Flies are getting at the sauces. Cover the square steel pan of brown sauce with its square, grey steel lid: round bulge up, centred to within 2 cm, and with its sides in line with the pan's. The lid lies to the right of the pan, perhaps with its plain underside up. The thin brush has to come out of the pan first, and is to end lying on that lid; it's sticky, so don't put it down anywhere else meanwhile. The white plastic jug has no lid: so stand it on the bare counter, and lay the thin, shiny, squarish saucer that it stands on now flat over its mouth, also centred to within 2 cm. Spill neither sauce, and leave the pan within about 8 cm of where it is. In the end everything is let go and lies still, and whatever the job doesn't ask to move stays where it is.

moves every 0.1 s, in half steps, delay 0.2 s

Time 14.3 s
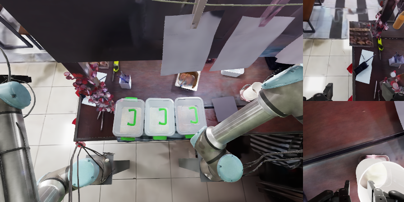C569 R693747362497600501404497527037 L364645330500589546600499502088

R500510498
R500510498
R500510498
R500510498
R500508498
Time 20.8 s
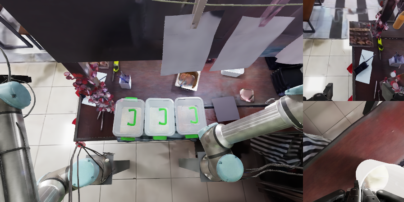C569 R719745323497600502422496563004 L364645330500589546600499502088

R513504487
R511504487
R509506491
R508506495
R504508498
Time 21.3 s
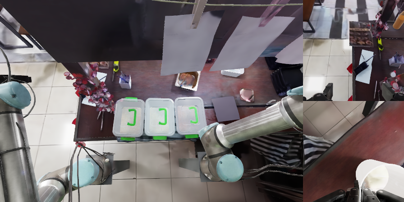C569 R721746321497600502424496564004 L364645330500589546600499502088

R502508500
R502508500
R500508500
R502508500
R500508500
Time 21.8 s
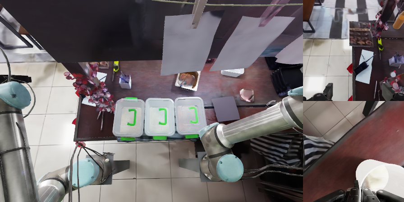C569 R721748320497600502424496565004 L364645330500589546600499502088

R500506502
R500506502
R500506502
R500506502
R500506502
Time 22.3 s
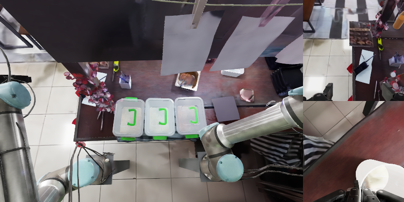C569 R721749320497600502424496565004 L364645330500589546600499502088

R500506502
R500506502
R500504502
hold
R500502502500502500526
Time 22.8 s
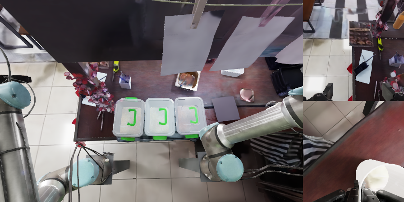C569 R721750320497600502424496565004 L364645330500589546600499502088

R500500502500502500526
R500500502500502500526
R500498502500500500526
R500498502500500500515
R500498500
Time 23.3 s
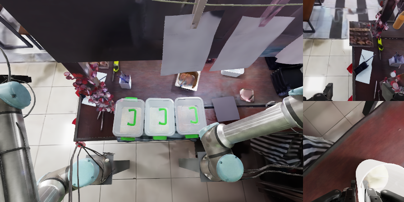C569 R721750320497600502424496565029 L364645330500589546600499502088

R502498500
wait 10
R500476500
R498450500
R469430495504500504500
R441418490507500507500
R430436490509500509505
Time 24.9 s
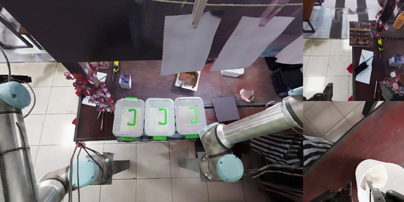C569 R721748320497600502424496565030 L364645330500589546600499502088

R428456488509500509505
R436476489509500509505
R443486490507500507505
R447492490507500507500
R447496492507500507500
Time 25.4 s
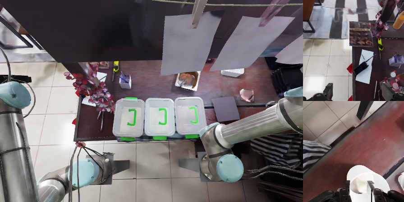C569 R713740319493600506425490565035 L364645330500589546600499502088

R449496492507500507500
R457498493505500506500
R457498493505500508500
R457500493507500507500
R455500493507500509500
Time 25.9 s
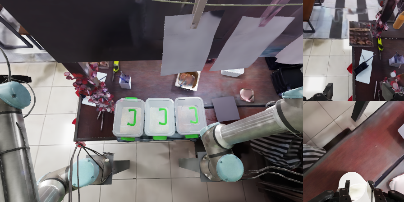C569 R704739317489599510425485565035 L364645330500589546600499502088

R453502493507500509500
R451502493509500509500
R449502494509500509500
R449502492509500509500
R457502495507500507500
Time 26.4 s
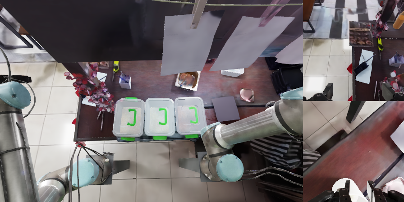C569 R698740316484598514426479564035 L364645330500589546600499502088

R459504494507500509500
R457506495509500509500
R455508495509500511500
R453508493511500513500
R451510493511500513500
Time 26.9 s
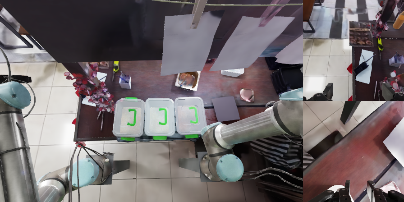C569 R692740315480596517427473563035 L364645330500589546600499502088

R451510493512500515500
R453510495511500513500
R455510495511500513506
R455512495512500515506
R453514495514500515506
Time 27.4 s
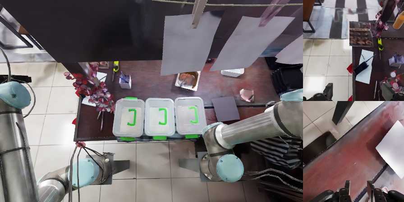C569 R685742314473594523429465561035 L364645330500589546600499502088

R453516495514500517506
R451516497514500517500
R457514497514500515500
R457518497514500517500
R457520497514500517500
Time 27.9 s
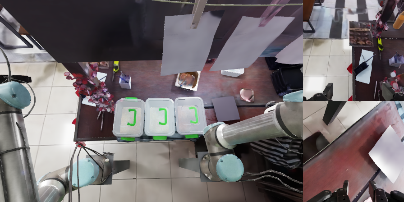C569 R678744314466589530433454558041 L364645330500589546600499502088

R455522497514500519500
R455522497516500518500
R458522499516500518500
R466516498512500515500
R468516500511500513500
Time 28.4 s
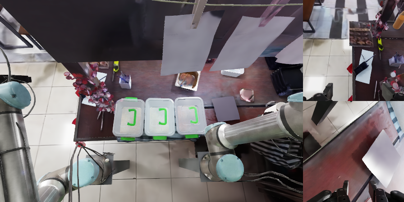C569 R671747313458583536437444554041 L364645330500589546600499502088

R470514499509500513500
R472514499509500513500
R472514499509500513500
R474514499509500511500
R476512499509500511500
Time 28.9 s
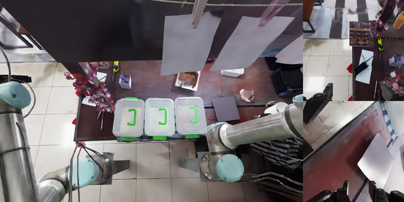C569 R667749313453578541441437551041 L364645330500589546600499502088

R478512498507500509500
R478510498507500509500
R480510498507500507500
R482508498505500508500
R484508498505500506500
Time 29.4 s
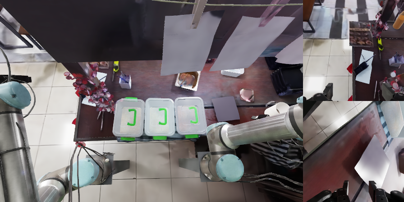C569 R664751313449574544444433548041 L364645330500589546600499502088

R486508500505500506500
R486506500505500506500
R488506499505500506500
R488506499
R490506499
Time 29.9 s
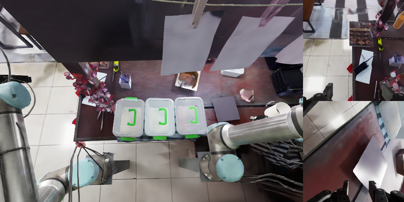C569 R662752313447571546446430546041 L364645330500589546600499502088

R490504499502500504500
R490504499
R490504499502500504500
R490504501
R490504501502500504500
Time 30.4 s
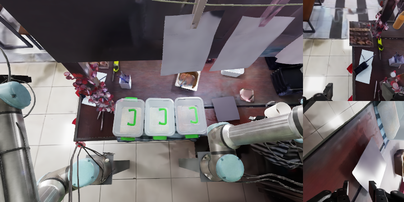C569 R661752312446570547447428545041 L364645330500589546600499502088

R490504501505500506500
R490504499505500506500
R490504499
R494504499
R494504501
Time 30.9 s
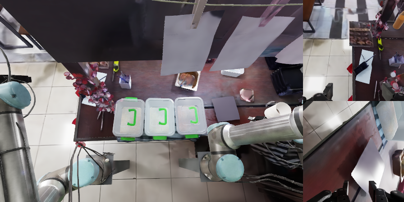C569 R659753312444568548449426544041 L364645330500589546600499502088

R496502500
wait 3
R492510505502500504500
R487520509507500507500
R483530512509500511500
R482534516512500515500
R482538516512500515500
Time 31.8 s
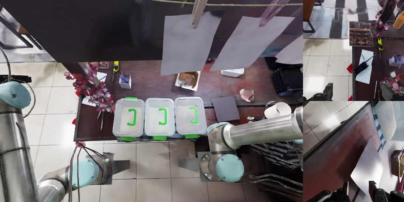C569 R658754313443566549450425543041 L364645330500589546600499502088

R482538518514500515500
R482540518514500515500
R480540518514500515500
R482536516512500515500
R480530518509500513500
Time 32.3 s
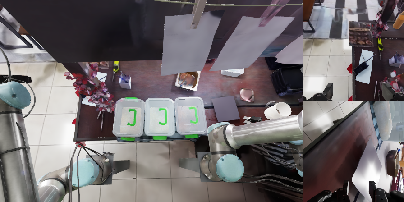C569 R655760315438558553456418538041 L364645330500589546600499502088

R478522521507500509500
R476516523507500507500
R478512521
R478508521
R480504518
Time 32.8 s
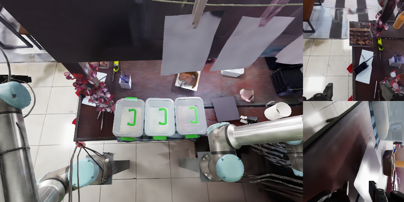C569 R652764318435551556462414533041 L364645330500589546600499502088

R480502518
R482500516
R484500516502500502500
R487500511
R493494507505500506500
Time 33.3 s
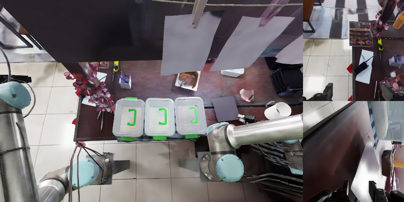C569 R649765321434549557463413532041 L364645330500589546600499502088

R494492505509500511500
R498486502512500515494
R502484500514500517494
R504482500516500518490
R504482498516500518490
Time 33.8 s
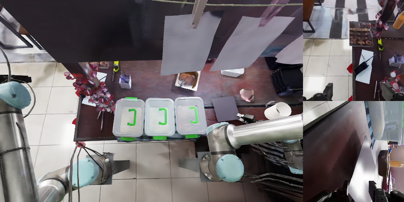C569 R647764322432545558466411529041 L364645330500589546600499502088

R504482498516500518490
R504482498516500518491
R506482497516500518491
R506482497516500518492
R504486500511500513495
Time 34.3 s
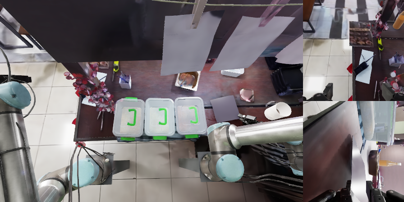C569 R647761322428533562475406522029 L364645330500589546600499502088

R504490500509500509500
R502494500505500506477
R502496500502500502478
R502498500500500502478
hold
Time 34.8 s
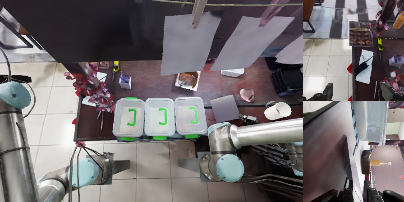C569 R648759321427525563482403516023 L364645330500589546600499502088

R502500500500500500490
hold
hold
hold
hold
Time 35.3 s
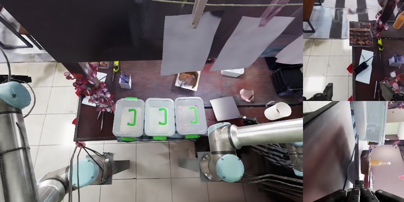C569 R648759321426524563482403516001 L364645330500589546600499502088

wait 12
R502480498499498490499
R502460496496494480499
R505430493492490465499
R505408491491488453499
R507390489488486445499
R507380489487484441499
R507382489489480439499
R507386487491478437499
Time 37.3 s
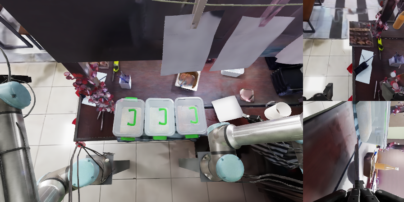C569 R649747320430542558461410518001 L364645330500589546600499502088

R507396487493474438499
R507406487495470440499
R507420487500466442499
R509432487502462443499
R509444487504458447499
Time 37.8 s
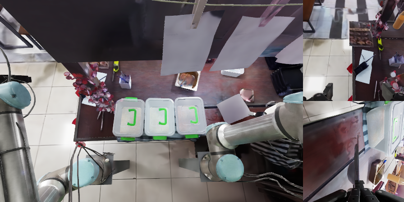C569 R650732318440563548435426515001 L364645330500589546600499502088

R509454487506456449499
R509462487507454451499
R509466487507452451499
R509470487509452453499
R509472487509450455499
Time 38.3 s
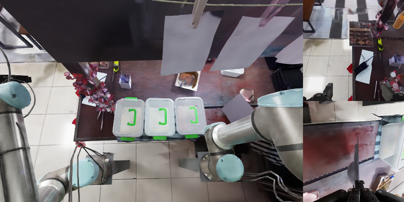C569 R651723316451579537414449495001 L364645330500589546600499502088

R509474489511448456499
R509476489513448458499
R507480489516446462499
R507484491518444464499
R505488491519442468499
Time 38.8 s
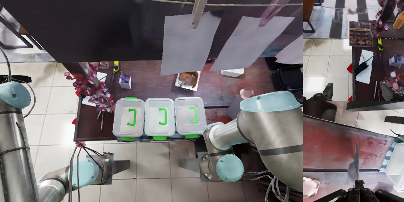C569 R652720314460586531409468472001 L364645330500589546600499502088

R505492491521442472499
R505494493521440475499
R505498493522440477499
R505498493522440479500
R505500493522440479500
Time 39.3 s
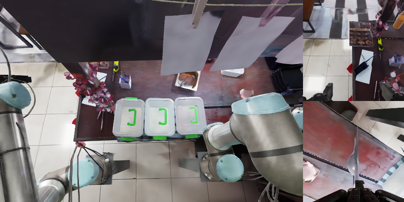C569 R653718313466589529420489441001 L364645330500589546600499502088

R505500493522438479500
R505500491522438479500
R505500491524438481500
R505500491524438481500
R505502491526440481500
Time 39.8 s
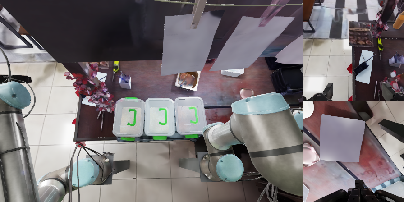C569 R654718312466590528443504418001 L364645330500589546600499502088

R505504491526440483500
R507508489530442485500
R507512489533442486500
R507518487537444488500
R508522485539446492500
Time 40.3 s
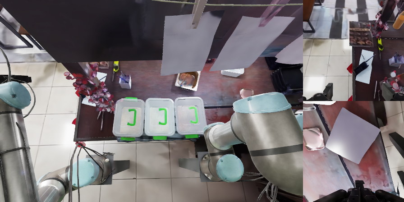C569 R655718310466589530469519407001 L364645330500589546600499502088

R508528483542448493500
R510532481544450497500
R510534479546452499500
R512536479548452499500
R514536478548454501500
